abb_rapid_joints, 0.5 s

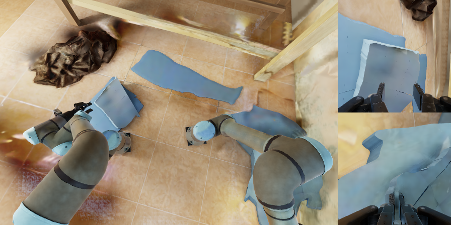R joints -76 -60 75 -83 -69 -48, -513 -640 168, 44 -26 -86, 74 -44 51, 8. L joints 141 -108 152 -139 -145 174, 232 423 164, 66 -48 -57, 48 -32 82, 50. Camera -113 -10 980, 30 -8 -95, -11 -99 5
T_ROB_R: MoveAbsJ [-75.8,-59.9,75.4,-83.4,-69.2,-48.3], vmax, fine, tool0;
T_ROB_R: g_MoveTo 8.4;
T_ROB_L: MoveAbsJ [140.6,-107.9,151.6,-138.6,-144.8,173.8], vmax, fine, tool0;
T_ROB_L: g_MoveTo 49.7;

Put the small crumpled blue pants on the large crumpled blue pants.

T_ROB_R: MoveAbsJ [-76.9,-57.5,80.6,-89.9,-69.0,-49.7], vmax, fine, tool0;
T_ROB_R: g_MoveTo 0.0;
T_ROB_L: g_MoveTo 49.6;
